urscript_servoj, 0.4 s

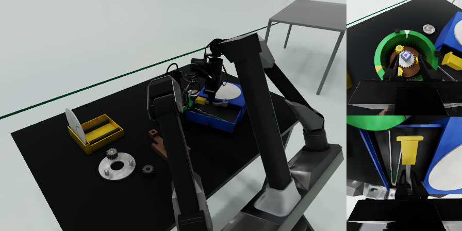R joints 40 114 -126 80 -17 15, 351 -131 111, -1 1 -100, 38 -92 -1, 10. L joints -45 112 -82 -20 13 14, 470 -15 125, 69 -50 -53, -59 -81 -2, 44. Camera -218 593 694, 61 -53 -59, -66 -75 0
servoj([0.6983, 1.9861, -2.2038, 1.3981, -0.2961, 0.2562]) # right
rq_move(228) # right
servoj([-0.7825, 1.9492, -1.4378, -0.3566, 0.2341, 0.2407]) # left
rq_move(137) # left

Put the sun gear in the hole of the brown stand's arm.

servoj([0.6089, 1.7259, -1.9206, 1.1090, -0.2158, 0.0416]) # right
rq_move(255) # right
servoj([-0.7981, 1.9611, -1.4383, -0.3775, 0.2999, 0.2027]) # left
rq_move(135) # left
